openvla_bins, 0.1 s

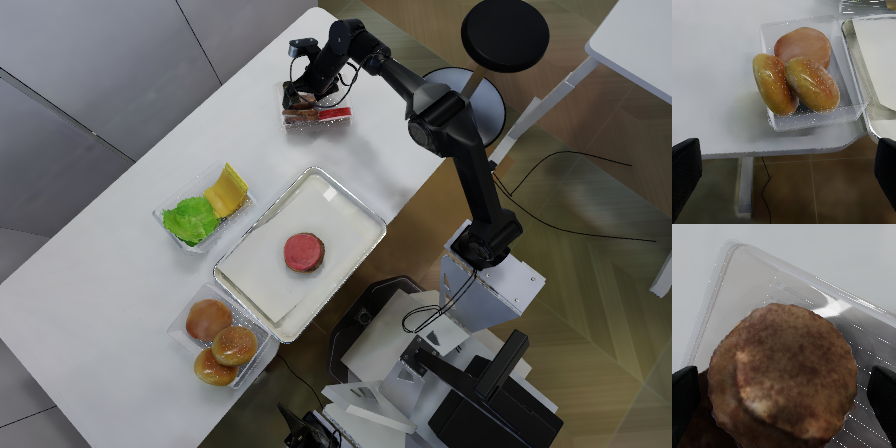R -87 -323 809, -50 23 83, 72 -43 55, 99. L -124 358 520, -60 -36 71, 69 -69 23, 100. Camera 759, 1 -24 -97

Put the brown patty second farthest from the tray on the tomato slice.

128 128 128 128 128 128 255 128 128 128 128 128 128 255
